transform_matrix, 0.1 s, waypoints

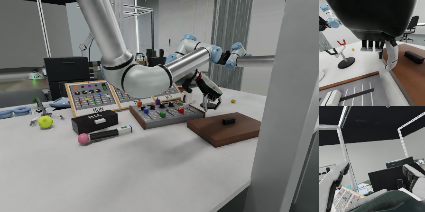R 771 -800 395, 59 71 37, 80 -53 -27, 94, tips 37 78 213, 34 190 206, 11 102 144, -14 105 142, -31 108 141. L 250 -228 74, 0 -2 -100, -19 -98 2, 53, tips -33 86 216, -34 154 215, -14 98 148, 10 103 143, 26 109 141. Camera -361 557 398, 78 -54 -31, -57 -82 0
right matrix: -0.003 0.804 0.595 0.771 -0.462 -0.529 0.712 -0.800 0.887 -0.272 0.373 0.395; gripper: 0.094; thumb: 0.037 0.078 0.213; index: 0.034 0.190 0.206; middle: 0.011 0.102 0.144; ring: -0.014 0.105 0.142; little: -0.031 0.108 0.141
left matrix: 0.981 -0.195 -0.002 0.250 -0.195 -0.981 -0.021 -0.228 0.003 0.021 -1.000 0.074; gripper: 0.053; thumb: -0.033 0.086 0.216; index: -0.034 0.154 0.215; middle: -0.014 0.098 0.148; ring: 0.010 0.103 0.143; little: 0.026 0.109 0.141

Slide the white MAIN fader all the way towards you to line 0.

left matrix: 0.978 -0.206 0.001 0.382 -0.206 -0.978 -0.007 -0.211 0.003 0.006 -1.000 0.083; gripper: 0.051
